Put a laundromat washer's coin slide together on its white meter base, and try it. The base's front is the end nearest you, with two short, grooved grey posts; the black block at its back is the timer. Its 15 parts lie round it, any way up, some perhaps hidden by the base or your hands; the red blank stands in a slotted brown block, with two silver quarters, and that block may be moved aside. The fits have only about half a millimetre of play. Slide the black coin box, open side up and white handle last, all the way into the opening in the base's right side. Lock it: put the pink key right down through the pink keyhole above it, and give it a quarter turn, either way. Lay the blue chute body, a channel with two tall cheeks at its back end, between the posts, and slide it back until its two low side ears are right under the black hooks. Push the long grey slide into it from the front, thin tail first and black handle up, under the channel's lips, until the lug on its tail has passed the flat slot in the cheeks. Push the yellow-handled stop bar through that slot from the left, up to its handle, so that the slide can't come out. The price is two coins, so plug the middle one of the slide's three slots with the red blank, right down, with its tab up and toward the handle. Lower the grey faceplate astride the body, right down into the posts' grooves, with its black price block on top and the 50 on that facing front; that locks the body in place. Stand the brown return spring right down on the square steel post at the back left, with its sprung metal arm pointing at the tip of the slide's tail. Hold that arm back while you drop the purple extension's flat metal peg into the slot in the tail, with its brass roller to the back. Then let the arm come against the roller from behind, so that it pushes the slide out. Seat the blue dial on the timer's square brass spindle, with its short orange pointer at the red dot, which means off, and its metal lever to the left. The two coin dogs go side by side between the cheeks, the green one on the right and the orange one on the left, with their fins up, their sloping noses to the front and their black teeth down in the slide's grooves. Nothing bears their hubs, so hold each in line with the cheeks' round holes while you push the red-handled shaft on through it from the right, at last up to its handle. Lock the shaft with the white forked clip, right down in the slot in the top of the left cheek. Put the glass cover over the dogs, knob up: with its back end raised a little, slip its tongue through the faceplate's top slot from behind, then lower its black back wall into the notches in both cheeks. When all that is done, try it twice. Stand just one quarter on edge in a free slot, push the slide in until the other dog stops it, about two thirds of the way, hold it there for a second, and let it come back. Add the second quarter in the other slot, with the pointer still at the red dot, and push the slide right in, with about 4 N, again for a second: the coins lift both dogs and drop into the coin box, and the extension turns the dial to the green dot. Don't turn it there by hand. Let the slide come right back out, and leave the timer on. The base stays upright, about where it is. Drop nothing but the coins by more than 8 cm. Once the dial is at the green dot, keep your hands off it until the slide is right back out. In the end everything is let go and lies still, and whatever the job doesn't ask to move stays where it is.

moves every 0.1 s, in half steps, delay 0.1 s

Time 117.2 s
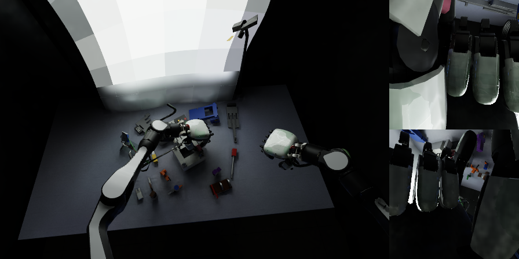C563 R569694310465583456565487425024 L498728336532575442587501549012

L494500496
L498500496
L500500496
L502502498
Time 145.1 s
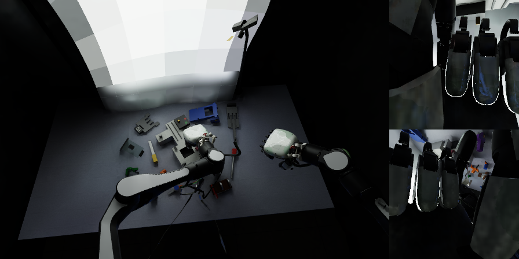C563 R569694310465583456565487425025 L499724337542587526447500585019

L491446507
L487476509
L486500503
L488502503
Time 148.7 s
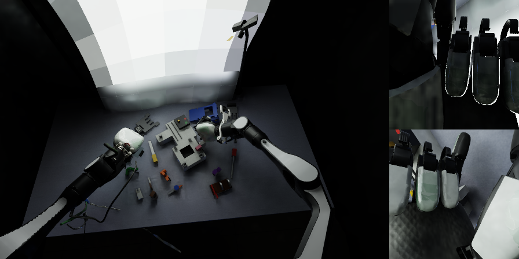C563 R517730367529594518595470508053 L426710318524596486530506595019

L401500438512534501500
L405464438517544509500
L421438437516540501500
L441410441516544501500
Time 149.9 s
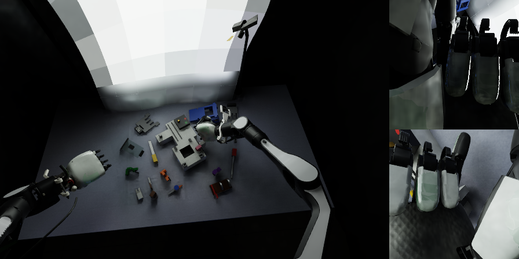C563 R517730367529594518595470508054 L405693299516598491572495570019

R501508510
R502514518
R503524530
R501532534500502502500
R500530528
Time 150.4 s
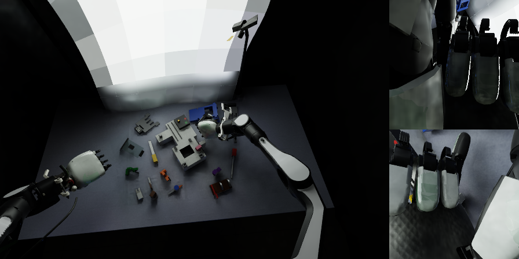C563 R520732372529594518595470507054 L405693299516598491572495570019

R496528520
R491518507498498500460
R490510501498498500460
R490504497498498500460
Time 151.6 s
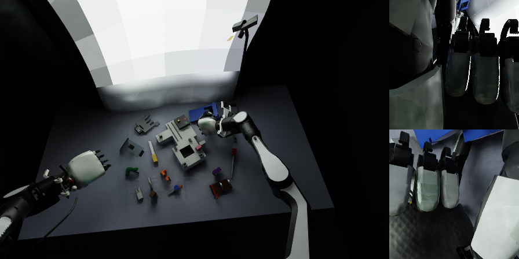C563 R519735375529594516595469507042 L405693299516598491572495570020

R505432508
R509444513508502503490
R509466513508502503490
R509488507
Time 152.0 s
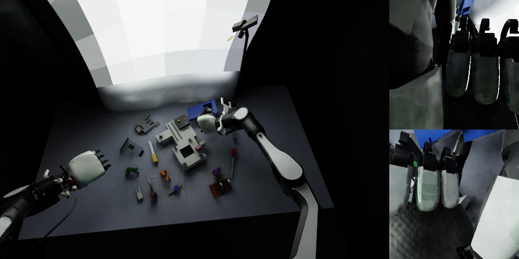C563 R519727375529594517595470507042 L405693299516598491572495570020

R506494504
R504494504
R504494504
R502494504
R502494504
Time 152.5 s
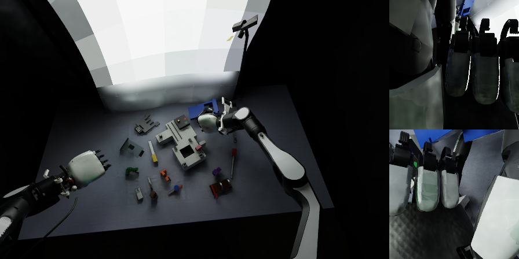C563 R520727376529594517595470507042 L405693299516598491572495570020

R500496502
hold
hold
hold
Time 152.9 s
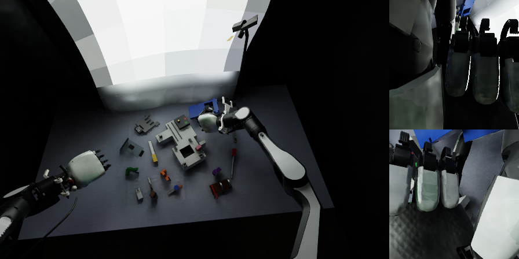C563 R520726376529594518595470506042 L405693299516598491572495570020

R500486496496502500490 L520494496508510505505
R500474494492506501490 L541488491515518507505
R501448484484514503490 L565478485525532512507
R504430476478522504490 L578472480531540519507
R505426464471528506490 L586468481536546523509
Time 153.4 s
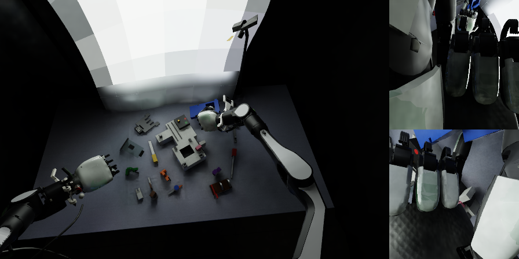C563 R520720371529596501596471500042 L415690297507600504584492553022

R510434457463536507490 L590466479540550523508
R506456448459540507490 L590472479542550526510
R503472444459542507490 L592478478540550525509
R491482437457540508490 L596486478538550523510
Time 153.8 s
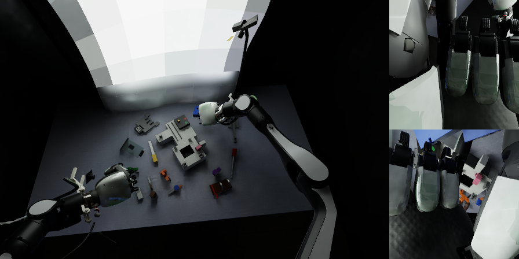C563 R522711362520593469594473481042 L431685294496596528597497523027

R486484433455540508490 L600488478540552523508
R470478423453538506490 L598500476536552523510
R457470418451536506490 L600502476538552523508
R447458413451532506490 L598512476536552523509
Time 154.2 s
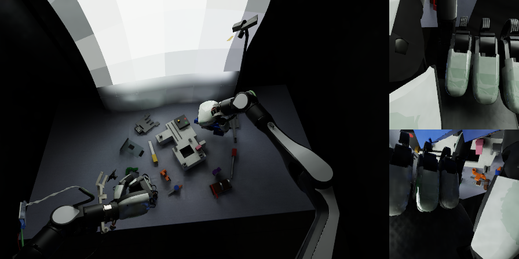C563 R518708347500576436586468461041 L449683290495582556599513489032

R445450411452528504490 L598518474536552523508
R443442411454524502490 L600524474538552523507
R443438413456524500490 L600528474538552523505
R445434415456526496490 L602532476536552523505
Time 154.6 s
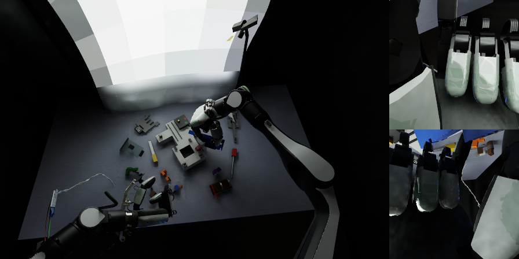C563 R507696328476546414576453454041 L469687286507561579583540461036

R447430415456526494490 L604530479538552523505
R449436415457528490490 L604532481540554523500
R447440417455530488490 L602534480542556522500
R450464422455536484490 L567522486527536512500
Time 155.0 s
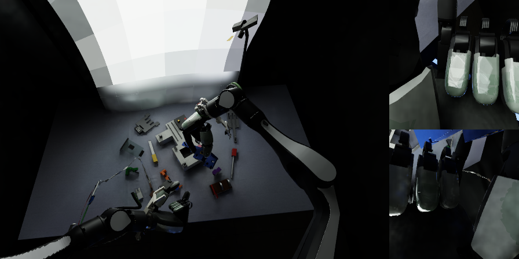C563 R497683312455519413561435455041 L486694283527542587558565450037

R452482426455540482490 L531508493510514503500
R476498452475520488490 L508502497
R498506478493500493490
R504506496
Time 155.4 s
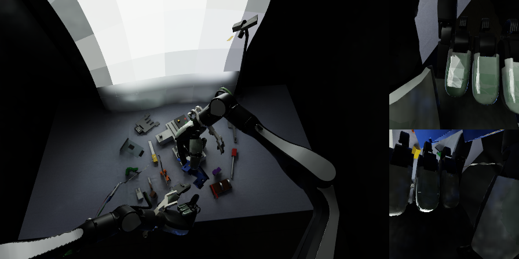C563 R490680302442507419548422459041 L490695282532539587554568450037

hold
hold
hold
hold
hold
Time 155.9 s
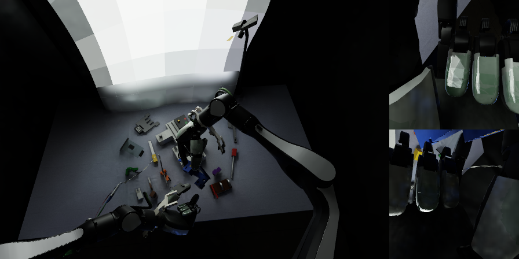C563 R491681303442507419548422459041 L490695282532539587554568450037

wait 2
L507502507
L515502513
L523502516502502498500
L525502516
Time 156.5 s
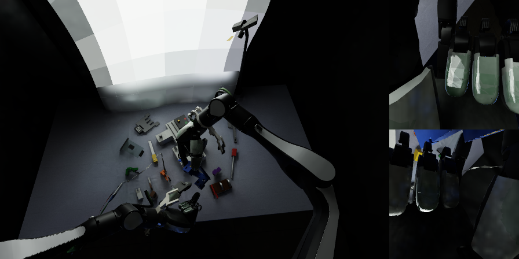C563 R491681302442507419547422460041 L492695284531539587554568450037

L521504514
L519502512502504498500
L515502507
L513502507
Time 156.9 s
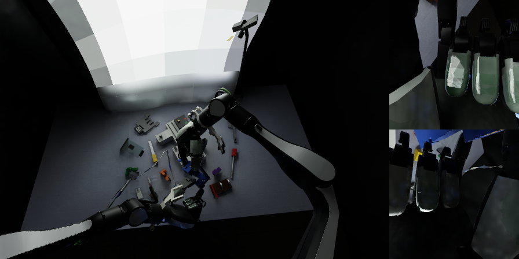C563 R491681302442507419547422460041 L495696287532537587554568451037

L513500509
L513500509
L509502507
L506502500500502500461
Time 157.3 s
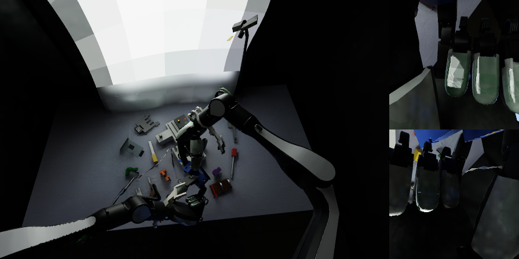C563 R491681302442507419547422460041 L497696289533537587555568451037

L502502498500500500461
L500500498500500500477
L500498500500500500481
L500500500500500500481
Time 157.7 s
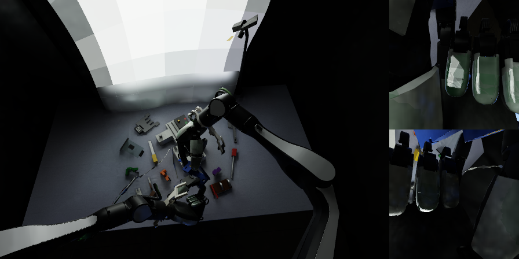C563 R490681302442506419547422460041 L498696289533537587554568450024

L500500498500500500481
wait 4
R500500500500500500522
R500500500500500500522
R500500500500500500518
R498500500500500500511
R500500502500502500507
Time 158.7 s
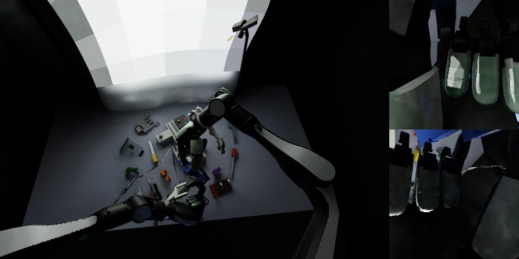C563 R490681302442506419547422460052 L497697288532538587554568450024

R500500500502500500506
R500500500502500500505
R500500502500500500505
R498496504
R496494506502500502500
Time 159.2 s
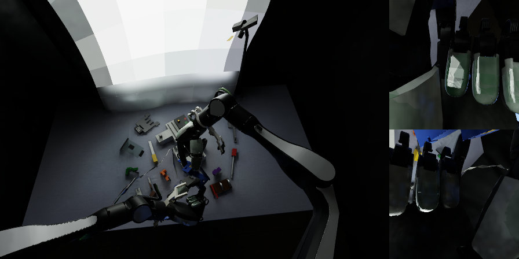C563 R490680302442506419547422460053 L498697288532538587554568450024

R497488518
R498484526
R497482532
R496484526
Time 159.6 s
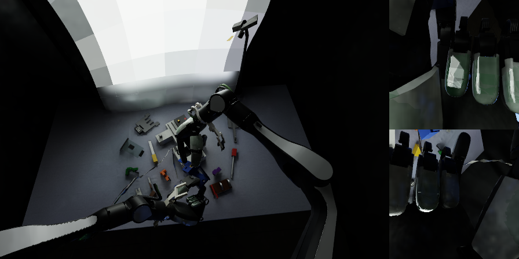C563 R490678307442507419548423459053 L498697288532538587554568450024

R496488522
R497490518
R497492516
R497492514
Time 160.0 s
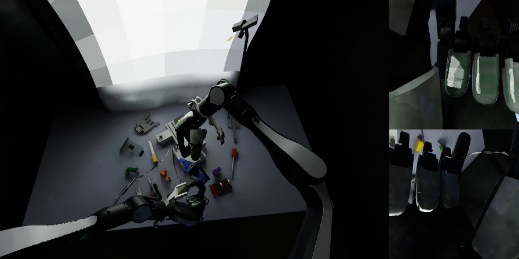C563 R490676310442507419548423459053 L498697288533538587554568450024

R499492514
R499490514
R497494510
R498496504
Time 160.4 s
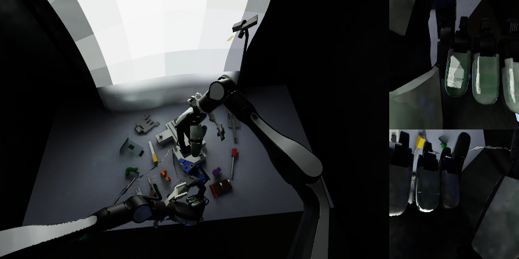C563 R490675313441507419548423459053 L498697288532538587554568450024

hold
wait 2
R512506499
R524512498502498502500
R556518497506494504500 L499500512488490497490
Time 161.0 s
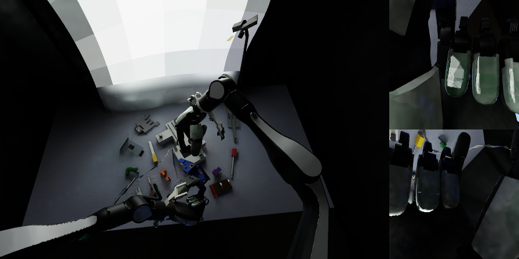C563 R491675312442506418549423459054 L498697288532538587554568450024

R581522497510492505500 L498500524476480494490
R604526499511490507500 L499502536465470491490
R619528498513490507500 L498502544459464489490
R625530496513490507500 L500502548455460486490
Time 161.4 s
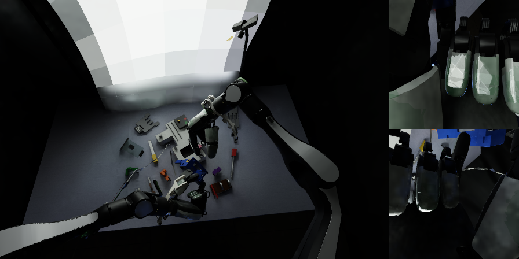C563 R505679312450511414556429458054 L497697294520552583566555449024

R627530494513490509500 L500502550451458486490
R627530494511492509500 L502504552451458486490
R625528494511492507500 L502506552453460486490
R627528494513492507500 L502510552451460486490
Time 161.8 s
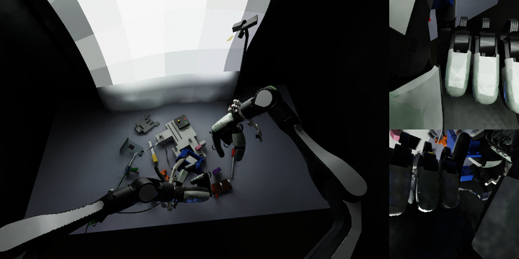C563 R528685311459517410566437458054 L496697303503577564585531458024

R627528492513492509500 L502510552451458486490
R629528493511492509500 L502512554451458488490
R629528491511492507500 L502514554451458486490
R629528493512494505500 L502518554451458486490
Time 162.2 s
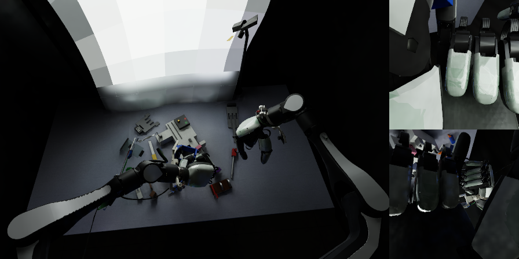C563 R550690311468525408575447460054 L495700313496595532597511479024

R627526490511494507500 L502522554451456486490
R583516491 L503524556451456486490
R539504491496504498500 L503526556451456486490
R508500497 L501530556449458488490
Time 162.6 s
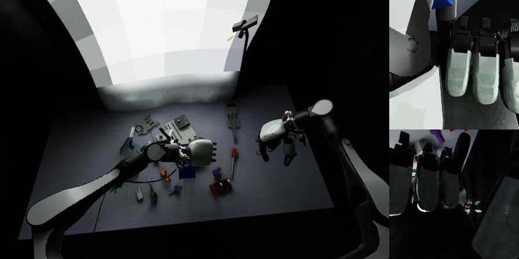C563 R569694310471530409578453460054 L494704324501600497600499510024

L502532554449458488490
L502532550453460488490
L504536547457462486490
L505540533465472489490
